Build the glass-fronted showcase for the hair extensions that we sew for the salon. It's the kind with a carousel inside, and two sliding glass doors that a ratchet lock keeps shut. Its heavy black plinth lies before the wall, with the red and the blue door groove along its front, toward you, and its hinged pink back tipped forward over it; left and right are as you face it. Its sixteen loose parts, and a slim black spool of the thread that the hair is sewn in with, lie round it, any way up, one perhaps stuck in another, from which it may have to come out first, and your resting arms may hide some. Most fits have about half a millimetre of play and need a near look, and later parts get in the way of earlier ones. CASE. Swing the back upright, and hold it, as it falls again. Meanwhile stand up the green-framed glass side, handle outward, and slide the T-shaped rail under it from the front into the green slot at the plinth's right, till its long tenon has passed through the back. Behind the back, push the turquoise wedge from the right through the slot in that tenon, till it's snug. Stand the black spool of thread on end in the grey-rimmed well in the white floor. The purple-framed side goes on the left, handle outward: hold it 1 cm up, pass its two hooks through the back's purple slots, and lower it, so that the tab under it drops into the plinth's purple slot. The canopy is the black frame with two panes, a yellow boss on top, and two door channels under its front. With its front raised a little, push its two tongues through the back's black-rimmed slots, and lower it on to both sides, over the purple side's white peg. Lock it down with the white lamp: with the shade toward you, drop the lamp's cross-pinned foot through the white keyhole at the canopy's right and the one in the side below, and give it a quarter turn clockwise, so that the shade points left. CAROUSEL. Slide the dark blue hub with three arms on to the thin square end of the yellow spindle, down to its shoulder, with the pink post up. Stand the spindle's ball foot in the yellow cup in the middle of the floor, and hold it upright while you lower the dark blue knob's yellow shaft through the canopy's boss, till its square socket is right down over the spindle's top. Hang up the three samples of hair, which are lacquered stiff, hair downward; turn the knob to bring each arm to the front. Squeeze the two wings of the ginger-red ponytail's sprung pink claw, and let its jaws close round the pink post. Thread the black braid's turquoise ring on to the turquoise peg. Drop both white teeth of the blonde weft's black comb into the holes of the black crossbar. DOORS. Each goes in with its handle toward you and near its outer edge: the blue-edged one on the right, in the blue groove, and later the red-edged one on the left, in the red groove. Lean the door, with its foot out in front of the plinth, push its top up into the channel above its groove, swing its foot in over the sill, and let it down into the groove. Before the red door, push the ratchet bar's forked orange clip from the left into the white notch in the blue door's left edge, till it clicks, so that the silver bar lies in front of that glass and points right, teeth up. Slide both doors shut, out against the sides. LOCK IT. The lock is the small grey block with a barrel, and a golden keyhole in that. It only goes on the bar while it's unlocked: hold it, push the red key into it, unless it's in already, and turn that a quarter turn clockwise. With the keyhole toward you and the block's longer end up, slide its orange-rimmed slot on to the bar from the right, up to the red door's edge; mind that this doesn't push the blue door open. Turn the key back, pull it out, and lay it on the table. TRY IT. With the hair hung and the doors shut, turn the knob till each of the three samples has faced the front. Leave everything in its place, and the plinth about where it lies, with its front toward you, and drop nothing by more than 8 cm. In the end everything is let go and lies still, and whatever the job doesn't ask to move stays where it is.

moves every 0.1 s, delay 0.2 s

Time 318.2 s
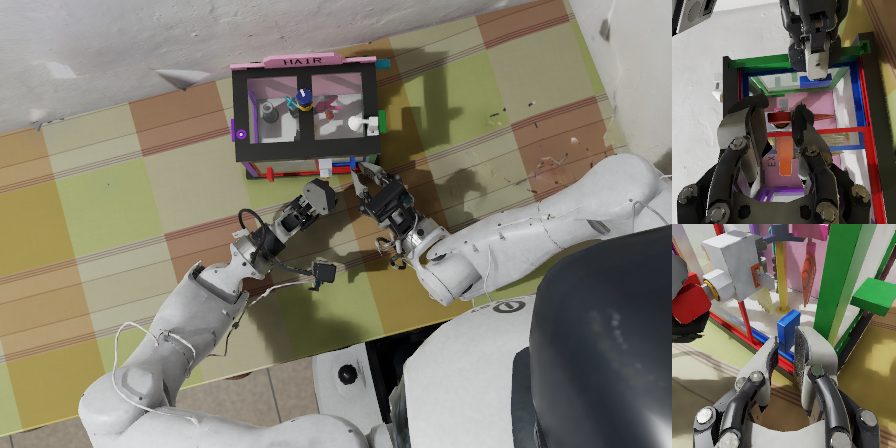C586 R503777296437509577577500563013e600721274 L496769287575500566494600506020e431706200

L501499501501500493490e512519488
L501500501501500494490
L501500501501499494490
L501500501500500497490
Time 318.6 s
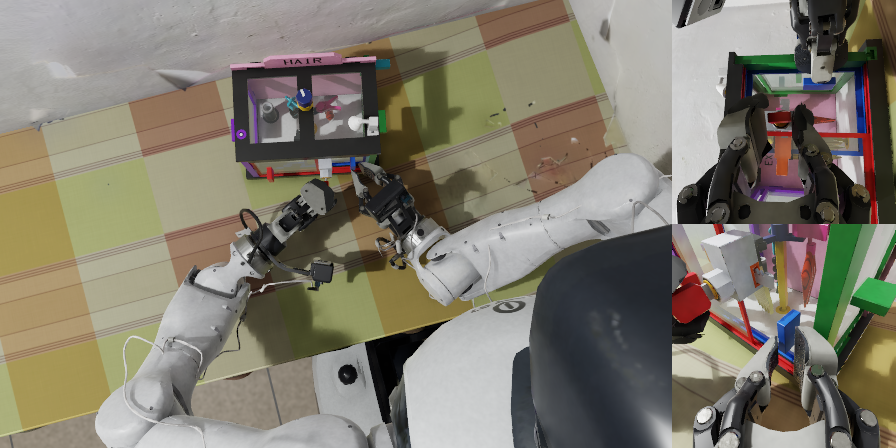C586 R503777296437509577577500563013e600721274 L496768287575493565503600507020e434711196

hold
hold
hold
hold
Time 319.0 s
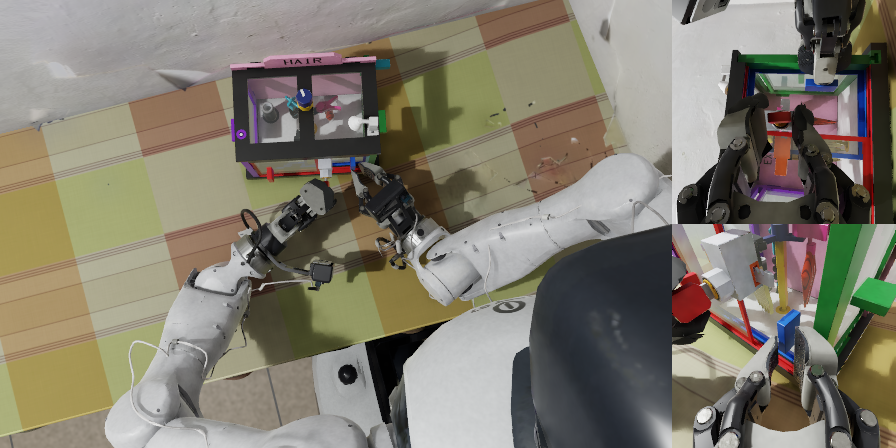C586 R503777296437509577577500563013e600721274 L496768287575492565505600507020e436713195

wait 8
L501501500499499503490
L501501500498499506490
L500501500498500508490
L500501500498500508490e496495487
L500500498498500505490e499499486
L500499495
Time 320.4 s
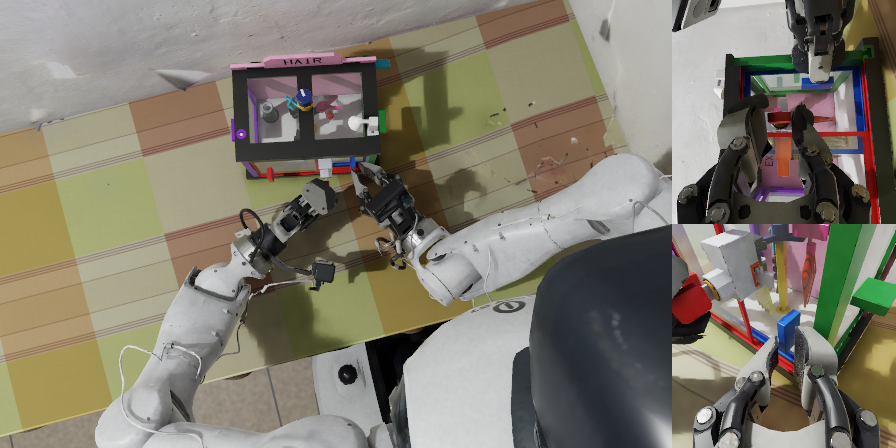C586 R503777296437509577577500563013e600721274 L496769287576501565494600505020e434711193

L500500492
L501501490500500501490
L501501491
L502500492e502502490
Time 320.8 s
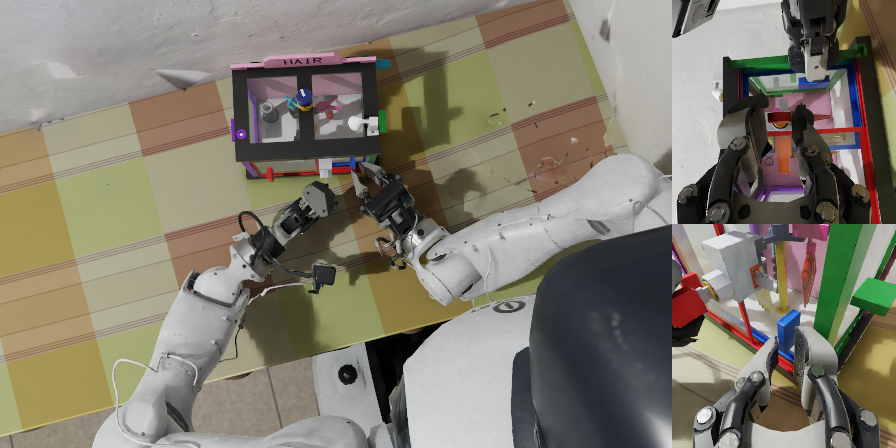C586 R503777296437509577577500563013e600721274 L496769286575503567493600504020e434711189

L502500493501501501490e503503489
L502500493
L502499493
L502499494
